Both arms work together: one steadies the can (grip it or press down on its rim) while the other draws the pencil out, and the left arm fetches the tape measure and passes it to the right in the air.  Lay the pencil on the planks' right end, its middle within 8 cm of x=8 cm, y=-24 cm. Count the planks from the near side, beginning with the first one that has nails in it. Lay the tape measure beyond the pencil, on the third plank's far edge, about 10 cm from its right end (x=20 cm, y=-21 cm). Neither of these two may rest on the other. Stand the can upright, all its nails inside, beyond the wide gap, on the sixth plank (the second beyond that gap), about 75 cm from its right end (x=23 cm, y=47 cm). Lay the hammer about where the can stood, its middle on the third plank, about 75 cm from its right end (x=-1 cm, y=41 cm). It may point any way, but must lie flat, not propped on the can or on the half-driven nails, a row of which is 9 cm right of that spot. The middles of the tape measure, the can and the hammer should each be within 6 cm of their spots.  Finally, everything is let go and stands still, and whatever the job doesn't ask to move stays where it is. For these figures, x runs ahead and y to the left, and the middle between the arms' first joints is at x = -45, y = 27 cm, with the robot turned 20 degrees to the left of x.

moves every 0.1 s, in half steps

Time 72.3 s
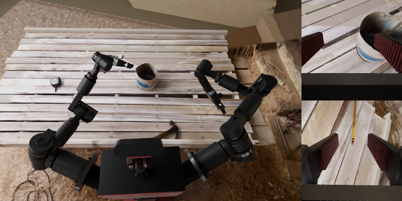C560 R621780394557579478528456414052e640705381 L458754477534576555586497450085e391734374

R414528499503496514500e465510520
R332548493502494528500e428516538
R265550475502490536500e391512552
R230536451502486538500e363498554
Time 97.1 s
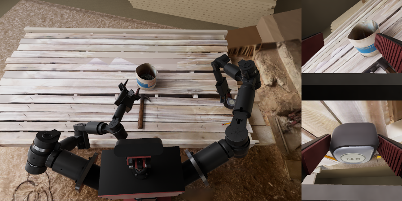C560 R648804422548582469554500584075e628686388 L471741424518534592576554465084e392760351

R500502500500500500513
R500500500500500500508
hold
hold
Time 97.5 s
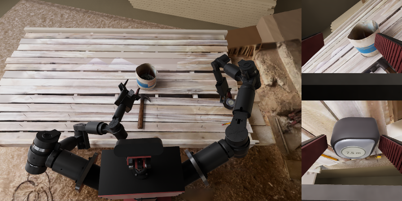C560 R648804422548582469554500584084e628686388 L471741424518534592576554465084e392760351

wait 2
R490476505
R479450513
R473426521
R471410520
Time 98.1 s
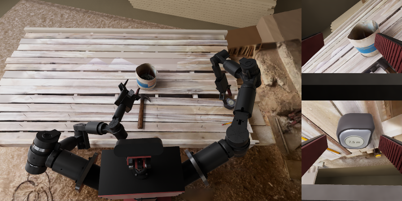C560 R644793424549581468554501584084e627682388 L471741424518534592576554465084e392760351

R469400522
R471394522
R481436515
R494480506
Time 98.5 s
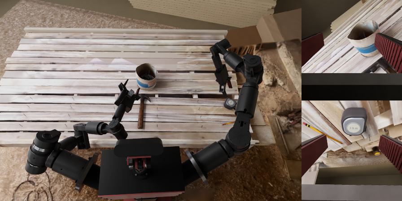C560 R639777427548582469554500584084e625675387 L471741424518534592576554465084e392760351

hold
hold
hold
hold
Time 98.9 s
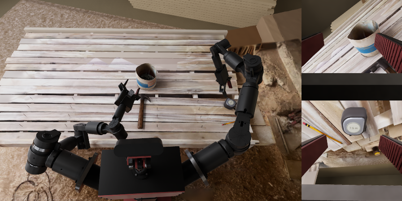C560 R640777427548582469554500584084e625675387 L471741424518534592576554465084e392760351

hold
hold
hold
hold
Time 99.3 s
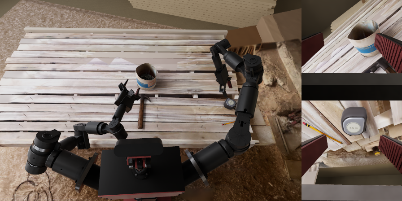C560 R640777427548582469554500584084e625675387 L471741424518534592576554465084e392760351

hold
hold
hold
hold
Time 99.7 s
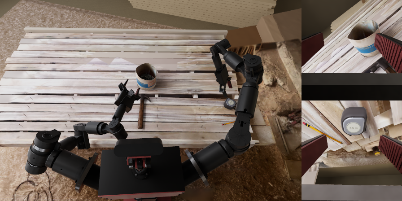C560 R640777427548582469554500584084e625675387 L471741424518534592576554465084e392760351

done
